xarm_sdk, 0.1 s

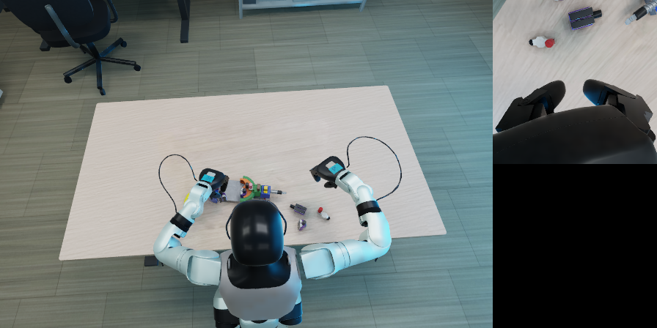R 299 -248 174, 0 1 -100, 70 71 0, 21, tips -11 68 125, -10 96 123, -47 42 56. L 299 126 130, -13 -14 -98, 80 -60 -2, 11, tips 9 71 124, 9 90 127, 46 40 54. Camera -112 27 1105, 47 -1 -88, -5 -100 -2
right.set_servo_cartesian([299.1, -247.6, 173.7, 180.0, -0.4, 135.5])
right.set_gripper_position(182)
right.move_thumb(-10.6, 68.1, 125.2)
right.move_index(-9.7, 95.5, 123.2)
right.move_middle(-46.9, 42.4, 55.7)
left.set_servo_cartesian([299.4, 126.2, 130.4, -178.9, 11.2, 53.6])
left.set_gripper_position(100)
left.move_thumb(8.8, 71.3, 124.1)
left.move_index(9.5, 90.3, 127.4)
left.move_middle(45.8, 39.6, 54.2)

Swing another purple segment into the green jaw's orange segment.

right.set_servo_cartesian([299.0, -247.4, 173.5, 179.9, -0.5, 135.5])
right.set_gripper_position(224)
right.move_thumb(-10.5, 68.5, 125.1)
right.move_middle(-46.9, 42.4, 55.5)
left.set_servo_cartesian([321.5, 108.8, 134.5, -179.4, 10.2, 65.0])
left.set_gripper_position(0)
